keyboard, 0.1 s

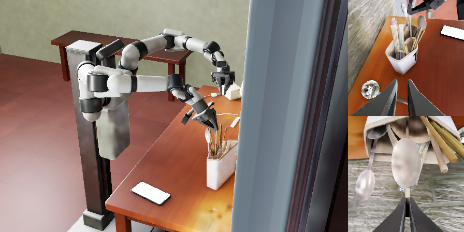R 164 879 1484, 57 79 -22, 42 -5 91, 5. L 213 830 1703, -8 53 -84, -98 11 17, 13. Base. Camera 1133, 0 49 87, 100 0 0

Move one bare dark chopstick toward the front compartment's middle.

R> a1 f1 w7 k2 e1 l1 x5 L> x1
